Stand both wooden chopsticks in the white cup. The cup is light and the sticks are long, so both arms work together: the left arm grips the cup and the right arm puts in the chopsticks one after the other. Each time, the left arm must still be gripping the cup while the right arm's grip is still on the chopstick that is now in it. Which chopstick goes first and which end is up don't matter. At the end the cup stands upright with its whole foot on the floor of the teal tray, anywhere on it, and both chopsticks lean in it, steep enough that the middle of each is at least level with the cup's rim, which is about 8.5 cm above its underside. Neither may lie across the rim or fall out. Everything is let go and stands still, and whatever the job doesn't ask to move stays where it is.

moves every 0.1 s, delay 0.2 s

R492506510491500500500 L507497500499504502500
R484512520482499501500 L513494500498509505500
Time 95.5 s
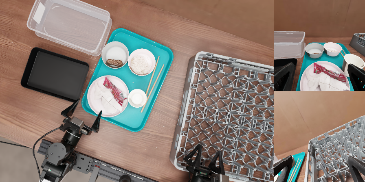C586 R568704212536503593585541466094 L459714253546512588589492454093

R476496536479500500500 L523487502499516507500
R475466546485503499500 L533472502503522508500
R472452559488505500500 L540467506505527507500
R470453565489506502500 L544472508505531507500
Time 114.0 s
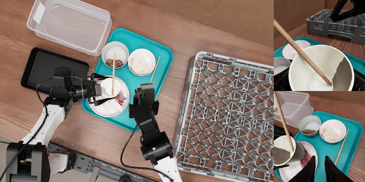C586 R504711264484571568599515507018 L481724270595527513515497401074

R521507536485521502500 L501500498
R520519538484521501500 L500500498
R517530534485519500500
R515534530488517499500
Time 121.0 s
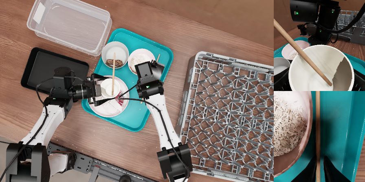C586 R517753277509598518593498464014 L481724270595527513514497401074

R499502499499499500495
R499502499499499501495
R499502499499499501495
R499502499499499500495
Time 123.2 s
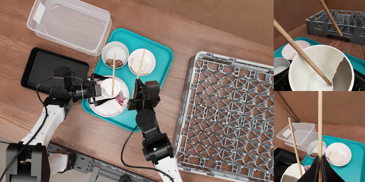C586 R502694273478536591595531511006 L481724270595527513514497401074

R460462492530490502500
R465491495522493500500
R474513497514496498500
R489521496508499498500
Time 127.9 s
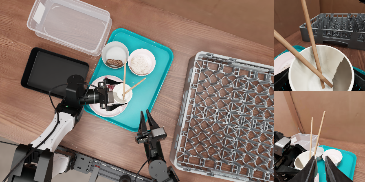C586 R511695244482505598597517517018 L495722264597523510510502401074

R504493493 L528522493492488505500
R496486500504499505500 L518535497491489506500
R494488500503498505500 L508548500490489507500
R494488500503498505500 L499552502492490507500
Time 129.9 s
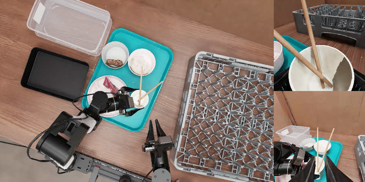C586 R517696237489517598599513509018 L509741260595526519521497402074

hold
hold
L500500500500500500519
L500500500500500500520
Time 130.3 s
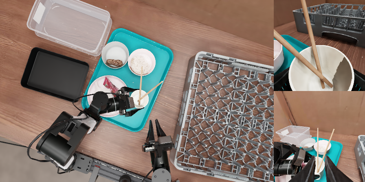C586 R517696237488517598599513509018 L509742260594527520521497402074

L500500500500500500511
hold
hold
hold
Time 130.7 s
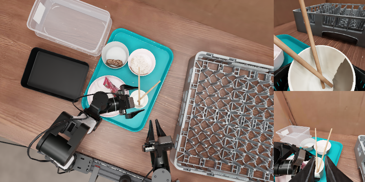C586 R517696237488517598599513509018 L509742260594527520521497402093

L493494499502501499500
L487488498503501498500
L480482497503501498500
L477475498506501497500
L475469498508502496500
L474467497509503496500
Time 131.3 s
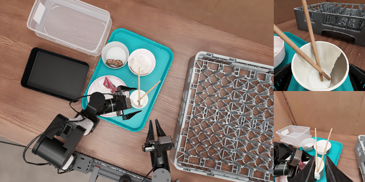C586 R517697237489517598599513509018 L505741259594528520523495403093

L471471493505503498500
L469476488500504500500
L479482489502505499500
L491483494507505497500
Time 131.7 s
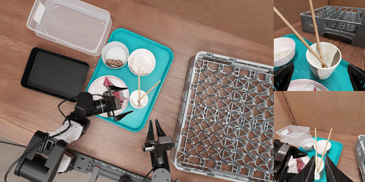C586 R517697237489518598599513509018 L495734258593529522525494403093

L498491496506504498500
L498494497503503498500
L497494498503502498500
L497494498503502498500
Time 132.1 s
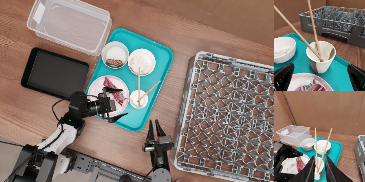C586 R517697237489518598599513509018 L492731256594529520522494403093

L498495498503502499500
L499497499
hold
hold
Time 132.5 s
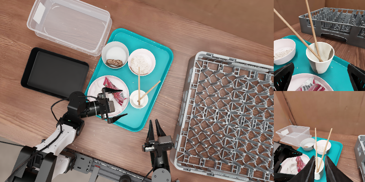C586 R517697237489518598599513509018 L492730256594527519521496402093

hold
hold
hold
hold
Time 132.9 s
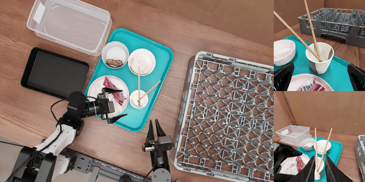C586 R517697237489518598599513509018 L492730256595527519520497402093

hold
hold
hold
hold
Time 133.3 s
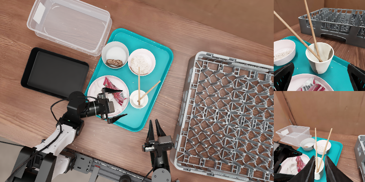C586 R517697237489518598599513509018 L492730256595527519520497402093

hold
hold
hold
hold
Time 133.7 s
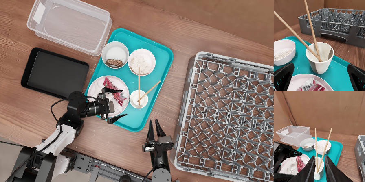C586 R517697237489518598599513509018 L492730256595527519520497402093

done
